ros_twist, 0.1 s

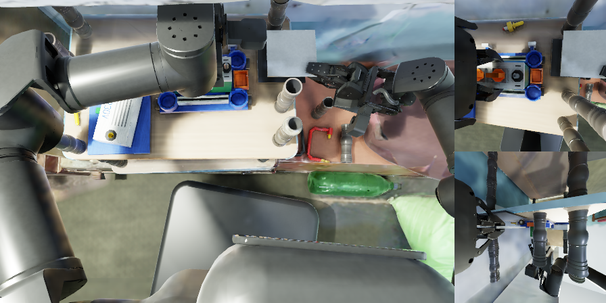R 494 -142 39, 27 96 0, 0 0 100, 5. L 457 128 81, 0 0 -100, -100 -9 0, 56. Camera 168 55 730, 16 1 -99, 5 -100 0

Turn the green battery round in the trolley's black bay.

right_twist: {linear: {x: 0.000, y: 0.000, z: 0.000}, angular: {x: 0.00, y: 0.00, z: 0.00}}
right_gripper: {position: 0.000}
left_twist: {linear: {x: 0.001, y: 0.003, z: 0.007}, angular: {x: 0.00, y: 0.00, z: 0.00}}
left_gripper: {position: 0.040}
